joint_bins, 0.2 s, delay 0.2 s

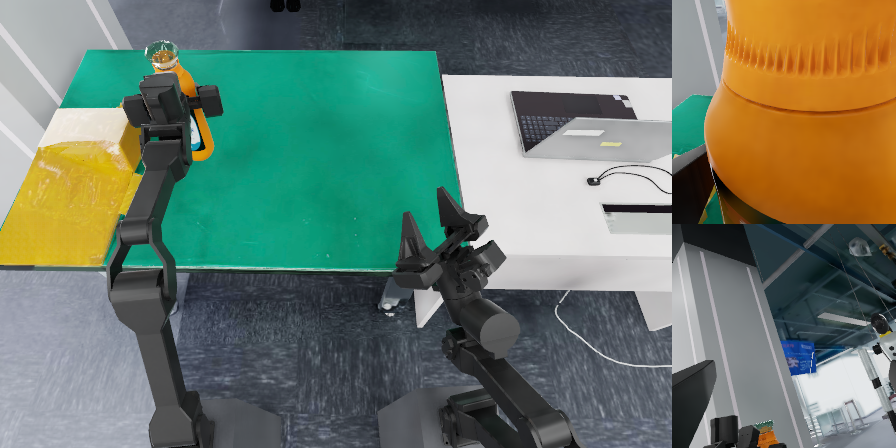R joints 9 63 17 86 -15 34, 286 -160 380, 70 37 61, 64 -71 -29, 86. L joints 2 131 114 3 -11 1, 673 305 266, 95 22 -22, 21 -98 -6, 78. Camera -9 -7 873, 48 -3 -88, -5 -100 1

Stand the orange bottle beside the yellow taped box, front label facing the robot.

128 128 128 128 128 128 255 136 148 143 135 123 125 113
